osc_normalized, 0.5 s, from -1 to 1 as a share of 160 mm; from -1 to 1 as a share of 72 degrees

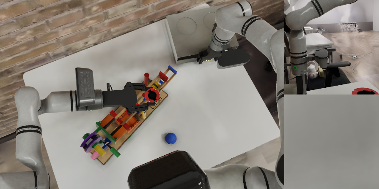R 399 -369 25, 1 -2 -100, 22 98 -2, 55. L 302 -73 227, -27 -93 -24, -96 28 -2, 39. Camera 116 27 990, 25 -11 -96, -39 -92 0

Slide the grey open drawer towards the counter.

[0.001, 0.005, -0.002, 0.002, 0.002, 0.001, 1.00, 0.000, 0.000, 0.000, 0.000, 0.000, 0.000, 1.00]
